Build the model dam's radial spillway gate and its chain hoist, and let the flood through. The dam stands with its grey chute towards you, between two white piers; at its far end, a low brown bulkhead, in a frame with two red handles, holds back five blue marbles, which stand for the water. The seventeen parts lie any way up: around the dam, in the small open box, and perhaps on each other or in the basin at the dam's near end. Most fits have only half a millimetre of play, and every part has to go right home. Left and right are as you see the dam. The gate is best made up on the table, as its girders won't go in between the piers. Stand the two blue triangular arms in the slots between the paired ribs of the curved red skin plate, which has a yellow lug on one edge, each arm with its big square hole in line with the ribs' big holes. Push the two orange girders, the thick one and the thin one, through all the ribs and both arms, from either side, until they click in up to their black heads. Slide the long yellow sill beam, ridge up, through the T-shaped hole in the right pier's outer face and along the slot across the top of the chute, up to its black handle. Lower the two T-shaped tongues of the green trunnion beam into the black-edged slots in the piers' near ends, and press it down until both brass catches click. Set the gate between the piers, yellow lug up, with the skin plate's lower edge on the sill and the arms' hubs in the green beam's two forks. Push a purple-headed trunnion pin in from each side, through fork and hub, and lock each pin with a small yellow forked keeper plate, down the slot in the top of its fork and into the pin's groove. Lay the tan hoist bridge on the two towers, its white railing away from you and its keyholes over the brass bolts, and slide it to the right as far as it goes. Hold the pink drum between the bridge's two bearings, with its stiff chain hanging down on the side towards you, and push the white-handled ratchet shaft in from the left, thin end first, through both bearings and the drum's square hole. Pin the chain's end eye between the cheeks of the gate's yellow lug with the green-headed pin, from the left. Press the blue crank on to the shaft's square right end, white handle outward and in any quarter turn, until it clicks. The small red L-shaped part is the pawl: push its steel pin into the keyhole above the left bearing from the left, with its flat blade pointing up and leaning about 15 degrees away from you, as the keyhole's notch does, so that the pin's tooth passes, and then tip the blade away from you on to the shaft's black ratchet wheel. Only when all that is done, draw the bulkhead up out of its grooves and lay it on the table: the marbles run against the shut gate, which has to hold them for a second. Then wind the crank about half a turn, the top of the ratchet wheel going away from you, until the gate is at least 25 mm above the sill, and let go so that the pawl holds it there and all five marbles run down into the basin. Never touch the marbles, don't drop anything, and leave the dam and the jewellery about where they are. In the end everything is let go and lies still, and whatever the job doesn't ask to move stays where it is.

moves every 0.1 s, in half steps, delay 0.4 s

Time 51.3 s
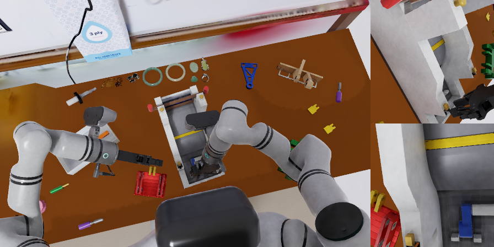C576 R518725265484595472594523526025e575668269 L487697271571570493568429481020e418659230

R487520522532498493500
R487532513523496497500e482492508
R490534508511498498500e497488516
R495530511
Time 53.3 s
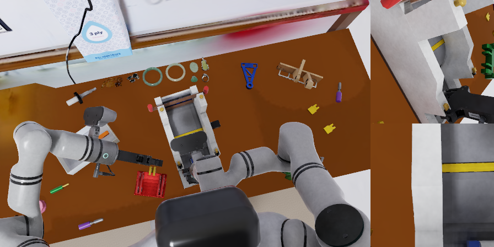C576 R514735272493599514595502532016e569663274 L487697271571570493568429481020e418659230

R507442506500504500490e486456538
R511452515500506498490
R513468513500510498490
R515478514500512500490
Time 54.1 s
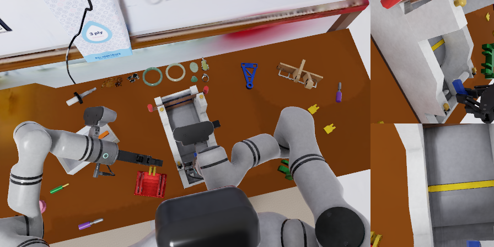C576 R515717274494599514597502525016e565655282 L487697271571570493568429481020e418659230

R518488522498520498490
R522484529498526498490e517472518
R526478539498534500490e524462522
R530472548498538500490
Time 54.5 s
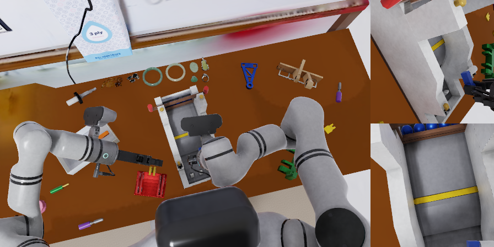C576 R518714278495599514599503513016e568650286 L487697271571570493568429481020e418659230

R532472550498542500490
R550476560498554498490
R565480568498566498490e549464511
R584506555501564496490e570478499
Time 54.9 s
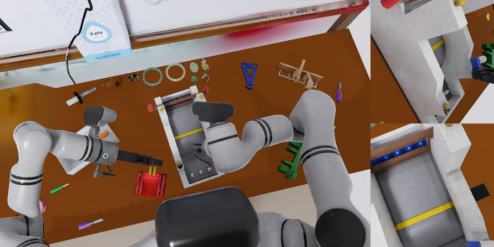C576 R523710284498599513600503491016e571645288 L487697271571570493568429481020e418659230

R595528543502554498490
R598554520500542498490
R594564509500536498490
R585568496500526498490
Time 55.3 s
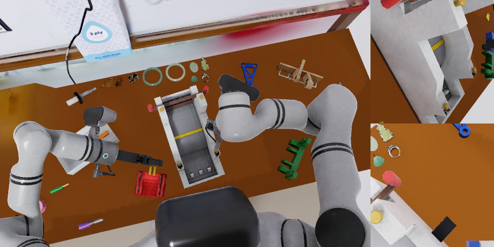C576 R534706296504599511588502452016e580642289 L487697271571570493568429481020e418659230

R579566495500520498490
R567562492500516500490
R561556491500514500490
R549546490500510500490
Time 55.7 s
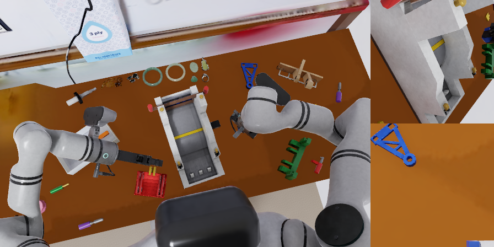C576 R550715301508599511571502430016e594644284 L487697271571570493568429481020e418659230

R541540493500508498490
R523534497
R513528499
R500516498
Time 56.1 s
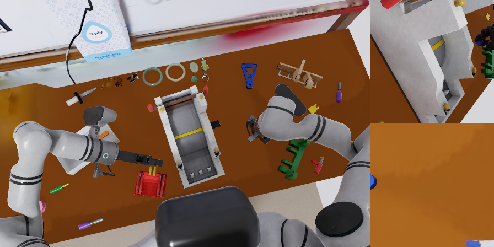C576 R565728299510599510562502422016e606649273 L487697271571570493568429481020e418659230

R498506498
hold
hold
hold
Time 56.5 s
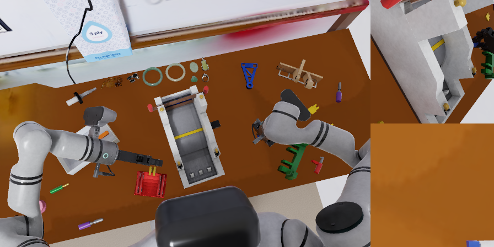C576 R570734299511599510560502420016e608651269 L487697271571570493568429481020e418659230

R498506500
R500510500
R500510498
R500510498
R500510500
R500512500
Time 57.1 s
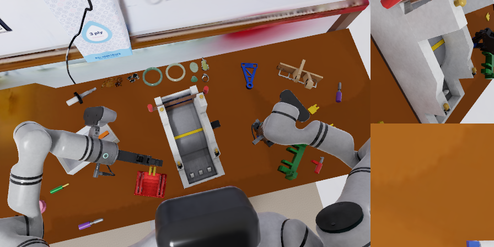C576 R570735299511599510560502420016e608651269 L487697271571570493568429481020e418659230

R500508498500502500514
R498502498500502502511
R498500498500500502509
hold
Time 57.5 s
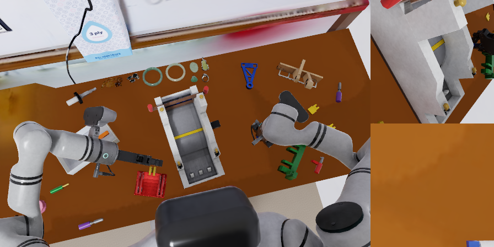C576 R570737299511599510560502420016e608652268 L487697271571570493568429481020e418659230

hold
hold
hold
hold
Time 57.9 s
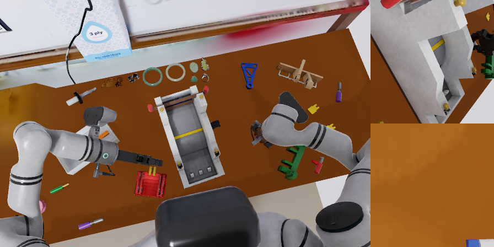C576 R569738298510599510559502420026e608652268 L487697271571570493568429481020e418659230

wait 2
R498480498
R497460495
R508456481505518513500
R519458467508536526500
R538464447506548538506
R542464440508556547506
R550468429501560549500e556452285
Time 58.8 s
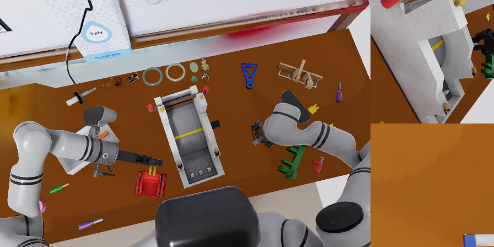C576 R568733297507599511557505418026e611650265 L487697271571570493568429481020e418659230

R547470428494560554500e518442289
R541474435491556551500
R537476443490548545500
R529478453489540541500
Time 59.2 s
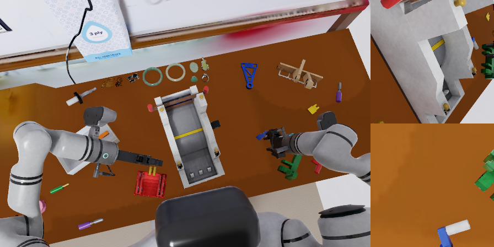C576 R572725290485597518527522406031e626646242 L487697271571570493568429481020e418659230

R523480460487536538500
R516482467488530534500
R513484468489526530500
R511486476490520525500
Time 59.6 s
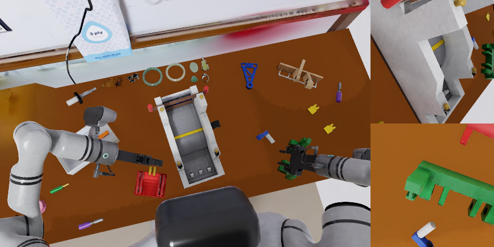C576 R581718277457586526481519404032e625634206 L487697271571570493568429481020e418659230

R509488479491516521500
R502494490495508511500
hold
hold
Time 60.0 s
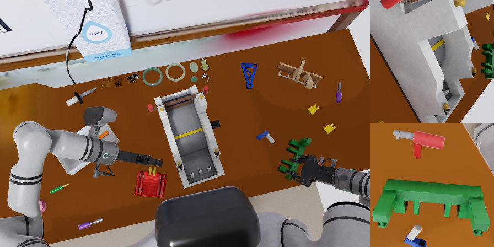C576 R585714271443577530460505409032e621633198 L487697271571570493568429481020e418659230

hold
R508514493495500495500
R515530487490500488500
R526542485488500479500
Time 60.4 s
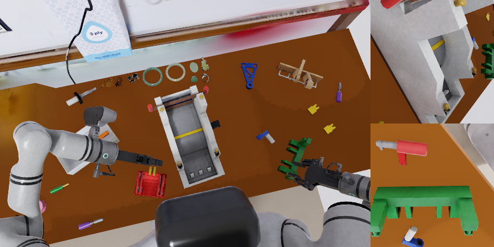C576 R586713269440574531455500411032e621633197 L487697271571570493568429481020e418659230

R530548484489498475500
R523546491493498478500
R511542496495498485500
R498534502499498494500
R490526506
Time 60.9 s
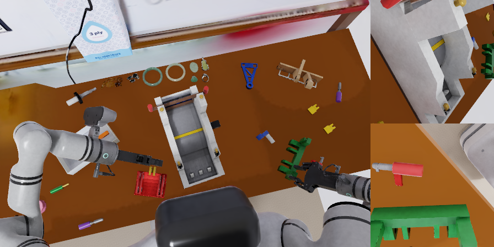C576 R589719266448582526454498411032e622632198 L487697271571570493568429481020e418659230

R493514505500500500469
R499504504500500498469
R502502500500500498481
R500502500500500500482
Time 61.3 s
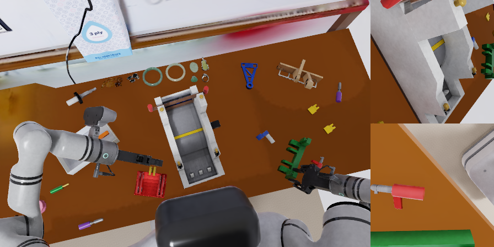C576 R591727265455586523454500411032e622633199 L487697271571570493568429481020e418659230

R500502498500500500482
R500502498500500500482
R500502498
R500502500
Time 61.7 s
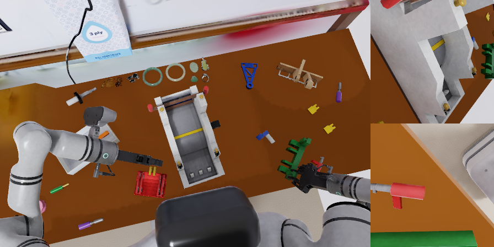C576 R590728266455586523454500411019e622635200 L487697271571570493568429481020e418659230

R500502500
R500502498
R500484498 L513482497497498495510
R500468500 L526464495495494493510
R484452507512478501490 L541440493490492488507
R467444509524458503490 L551426491485490484500
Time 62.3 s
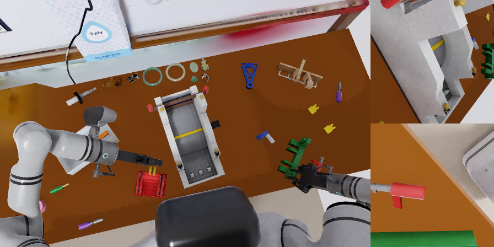C576 R590728266455586523454500411019e622634200 L487697271571570493568429481020e418659230

R450436514534446505490 L562408487475488482500
R443434516542438505490 L569396485470486479500
R437432517546436506490 L573392483464486480500
R435432518547436508490 L573392483457484480500
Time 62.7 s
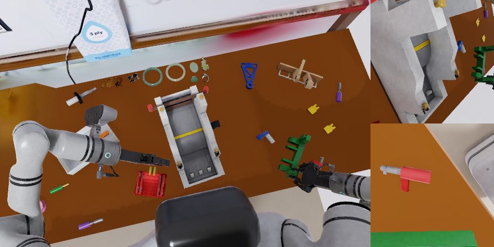C576 R588721267452585523465506407019e623632199 L493688270576565493564424491029e419658232

R435430518551436509490 L571394485454484484500
R436430519553438510490 L567400486452484487500
R436432519554442508490 L558412486455486490500
R436432519556442508490 L552422487459486491500
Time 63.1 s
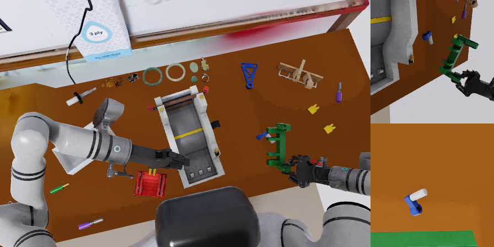C576 R577708270439576523509536407019e623633200 L507667267585551487553418521029e421656239

R437432517559442511490 L543436491466488495500
R437430517561444513490 L537446492472490496500
R441434518559450513490 L528460492478492497500
R443436516557452513490 L522470493482494498500
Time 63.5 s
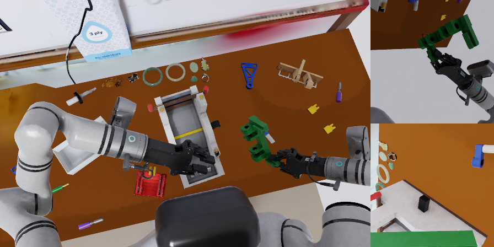C576 R564694273426564520543568441019e623638205 L520648264591538483541428556029e424652246

R450444514551458511490 L511484496490496498500
R454448512546464512490 L503494497
R463456510539472511490 L500500498
R468462507533476509490
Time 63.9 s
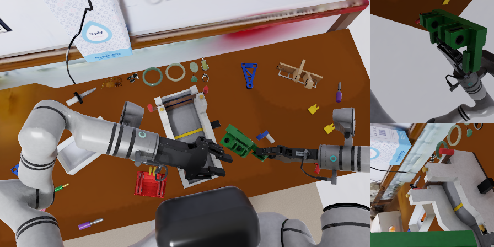C576 R552681277415551513551586495019e623646214 L526638263593532483534441573029e426649250

R476472505525482508490e489522532
R481476504519486506490
R489486504511492505490
R496494501
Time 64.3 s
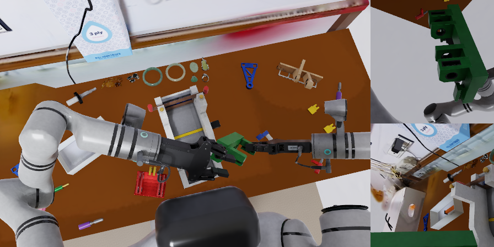C576 R544672279410542506542584535019e622651223 L527636263593531483533442575029e426649250

hold
hold
hold
hold
